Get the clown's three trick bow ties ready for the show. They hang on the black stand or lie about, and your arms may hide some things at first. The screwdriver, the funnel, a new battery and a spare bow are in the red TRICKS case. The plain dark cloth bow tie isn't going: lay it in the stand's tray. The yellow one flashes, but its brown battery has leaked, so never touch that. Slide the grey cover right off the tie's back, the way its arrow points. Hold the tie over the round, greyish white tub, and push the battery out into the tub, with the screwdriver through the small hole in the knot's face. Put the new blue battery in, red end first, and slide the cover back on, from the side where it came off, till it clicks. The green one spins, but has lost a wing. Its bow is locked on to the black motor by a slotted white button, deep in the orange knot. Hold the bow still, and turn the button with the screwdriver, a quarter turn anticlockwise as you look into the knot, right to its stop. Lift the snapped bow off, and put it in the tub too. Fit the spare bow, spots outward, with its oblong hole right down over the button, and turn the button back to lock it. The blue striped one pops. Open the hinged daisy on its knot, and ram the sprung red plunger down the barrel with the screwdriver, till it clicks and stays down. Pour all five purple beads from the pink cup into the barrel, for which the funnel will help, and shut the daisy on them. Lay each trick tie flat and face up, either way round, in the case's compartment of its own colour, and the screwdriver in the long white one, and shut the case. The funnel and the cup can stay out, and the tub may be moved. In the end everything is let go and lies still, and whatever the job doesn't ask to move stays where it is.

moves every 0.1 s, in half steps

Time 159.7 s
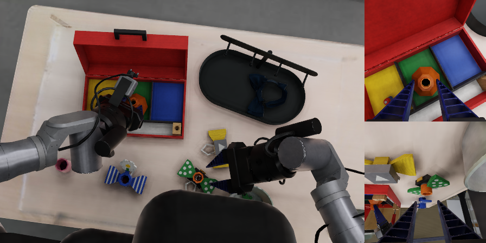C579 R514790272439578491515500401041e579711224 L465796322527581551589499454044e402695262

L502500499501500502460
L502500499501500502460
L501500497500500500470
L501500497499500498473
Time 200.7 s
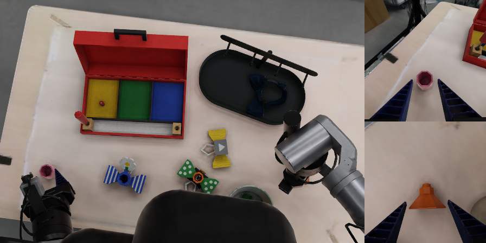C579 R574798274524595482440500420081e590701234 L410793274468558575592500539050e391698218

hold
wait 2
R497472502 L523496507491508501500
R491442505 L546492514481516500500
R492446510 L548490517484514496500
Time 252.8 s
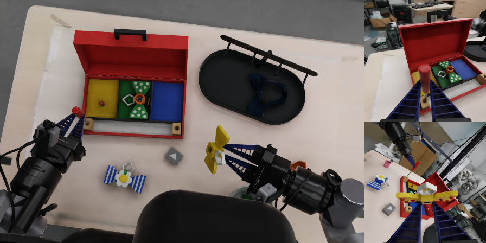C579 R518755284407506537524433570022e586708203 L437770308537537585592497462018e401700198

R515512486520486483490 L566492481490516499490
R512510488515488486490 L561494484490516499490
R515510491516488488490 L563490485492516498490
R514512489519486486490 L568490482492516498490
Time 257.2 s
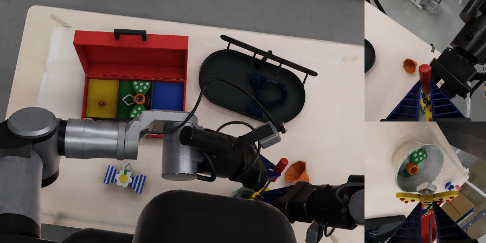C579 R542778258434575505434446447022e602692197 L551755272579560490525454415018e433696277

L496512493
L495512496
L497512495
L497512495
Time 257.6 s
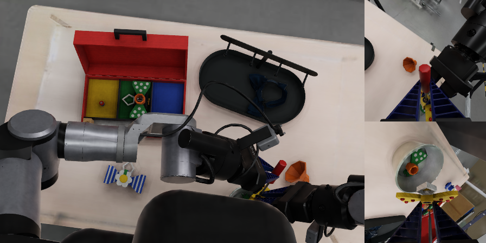C579 R542778258435575505434446447022e602692197 L551757271579560490525454415018e432697276

L498508497
L497504499
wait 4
L502504499503502501490
L504506500
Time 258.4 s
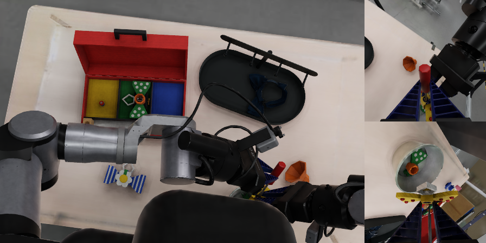C579 R542778258435575505434446447022e602692197 L551758271579561490525454414018e432698276

L503508498
L499508498
L497508495
L497510495
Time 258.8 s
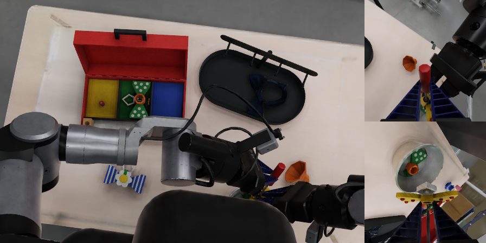C579 R542778258435575505434446447022e602692197 L551760270579561490524455414018e433698276

L497510495
L498506497
L498506497
L499508494
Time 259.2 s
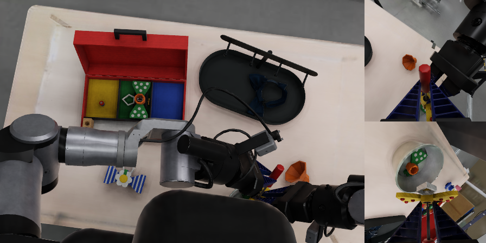C579 R542778258435575505434446447022e602692197 L550761269579561490524455414018e432699275

L499510494
L498508497
L498508497
L496510493
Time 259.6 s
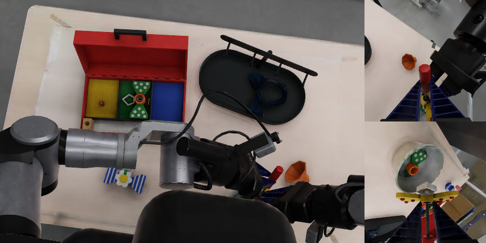C579 R542779258435576504434446447022e602692197 L550762269579560491524455414018e432700274

L495512491
L497510495
L498508497
L498508497
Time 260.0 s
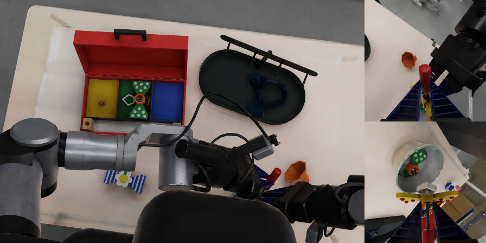C579 R542779258435576504434446447022e602692197 L549764268579561490524455414018e432700273

L496510493
L498506497
hold
hold
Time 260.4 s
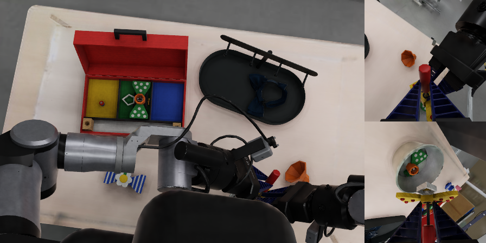C579 R542779258435576505434446447022e602692197 L549765267579561490524455414018e431701273

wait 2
L508478514503500501490
L517454527
L523438538
R503504493 L527430540
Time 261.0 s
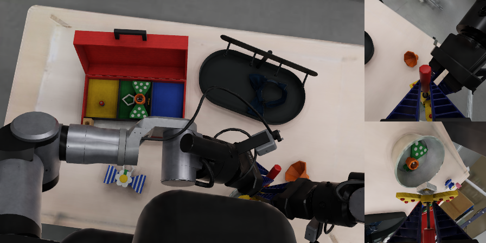C579 R542776262434575507434447447022e602692197 L549762270575565490526456414018e433697277

R502510485 L520432544503502498490
R504516476495498499490 L512436547504504500490
R505518469493498497490 L491456547509506506490
R507522465491496496490 L471480548512508512490
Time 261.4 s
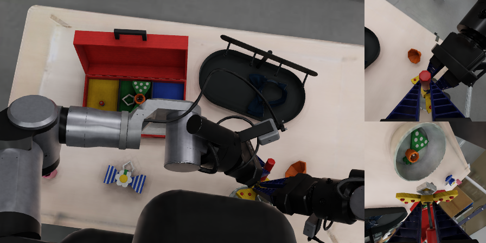C579 R541775264433574510434447446022e602692198 L545757274569571486525458413018e434690282

R508522463491496496490 L463494546513510513490
R509524462491496496490 L451508551511508519490
R502504492 L436530530506508525490e494484509
L444528523506510522490e496492505
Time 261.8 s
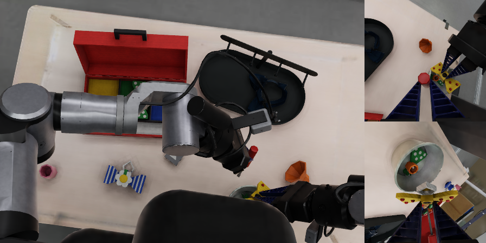C579 R542778259434575505434446447022e602692197 L535760282558580487523468408018e433684286

L442526524505508523490
L438526526506510525490
L442526524506510522490
L442528524505508523490
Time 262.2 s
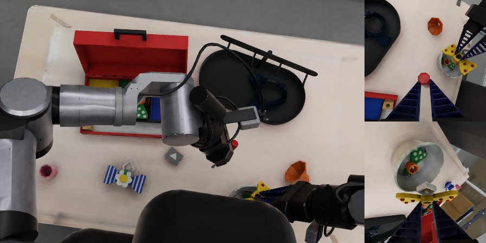C579 R542778259434575505434446447022e602692197 L523765286543589486521475405018e434682287

L436530525507510526490
L442526524507510524490
L443526521505510523490
L438528521506510525490
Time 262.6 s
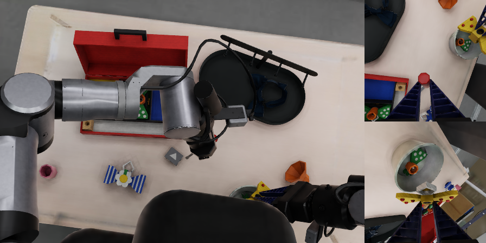C579 R542778259434575505434446447022e602692197 L511771291526596488517483403018e435679289

L443526521505508523490e509504499
L443526521505510523490e510508496
L441528522506510525490
L444526523507508524490
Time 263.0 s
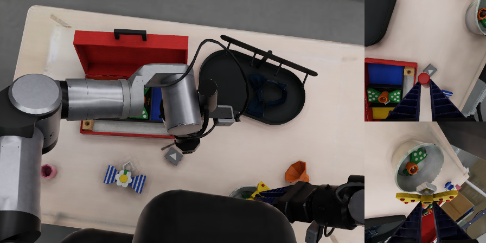C579 R542778259434575505434446447022e602692197 L499777295509599490512489401018e438680288

L444526523507510524490
L437528524506512525490
L441526522505510523490
L442526524506508522490
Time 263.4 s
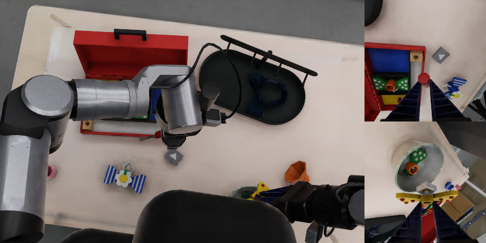C579 R542778259434575505434446447022e602692197 L488782299494600494507494400018e441680288

L441526522507510524490
L444524520505510523490
L466514514504506514490
L472510512505502511490
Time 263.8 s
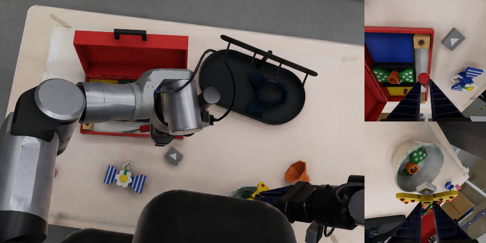C579 R542778259434575505434446447022e602692197 L478787302479598498501499400018e444682287

L471510511503504512490
L472512512502504511490e505516492
L476510510502504508490e502514492
L482508504501502506490
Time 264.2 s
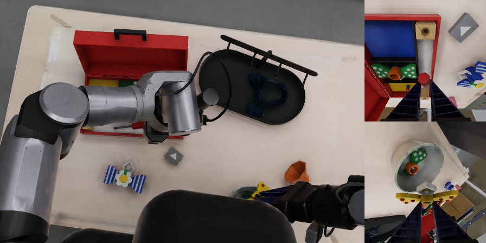C579 R542778259434575505434446447022e602692197 L473789305472596501498500400018e445684286

L486506504501502506490
L486506504501502506490
L488506503
L488504503500502504490
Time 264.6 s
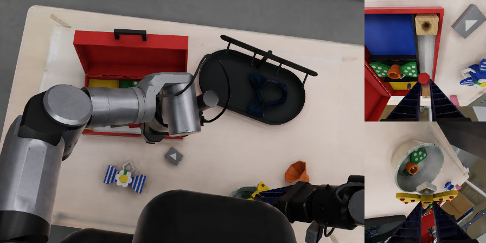C579 R542778259434575505434446447022e602692197 L471790305469595502496501400018e446685286

L488504503
L490504504500502504490
L492502502
hold
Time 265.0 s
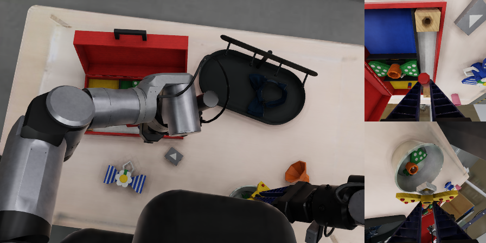C579 R542778259434575505434446447022e602692197 L469790306468595503495501400018e447685285

hold
hold
L497504499
L501508497
L501512495
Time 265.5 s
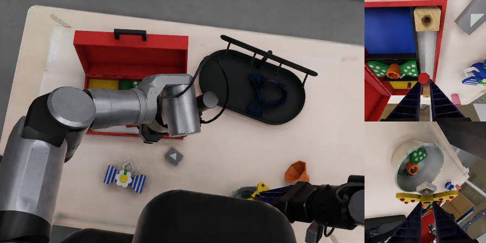C579 R542778259434575505434446447022e602692197 L469791306467594503495501400018e447686285

L502512496
L501510497499500498490
L501510497
L501512497
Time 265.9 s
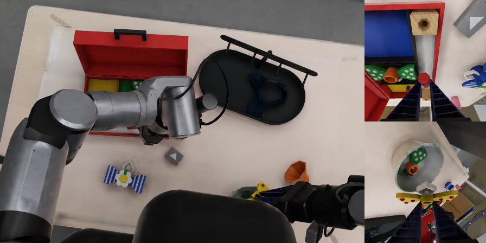C579 R542778259434575505434446447022e602692197 L469793305468595502495501400018e447687284

L501512497499500498490
L502510496
L499510498
L500512500
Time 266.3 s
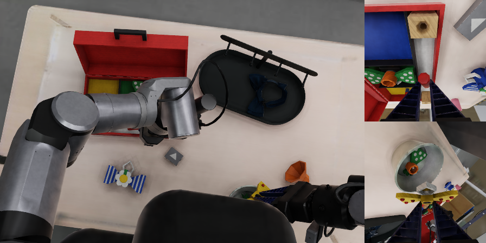C579 R542778259434575505434446447022e602692197 L470795305469595502495500400018e448688284

L500510500
L500510500
L500510500
L500500500
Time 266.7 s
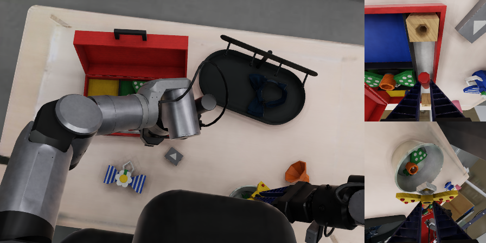C579 R542778259434575505434446447022e602692197 L470797304469595502495500400018e449689283

L500500500
hold
hold
hold
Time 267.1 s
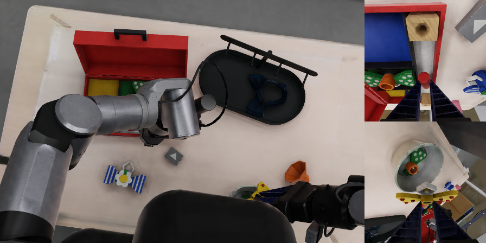C579 R542778259434575505434446447022e602692197 L470797304469595502495500400018e449689283

hold
R498472504495504503490 L503508501499500503490
R494446509489508509490 L504514500
R491456512490508511490 L505518497500500504490
R490482511489508509490 L506518499
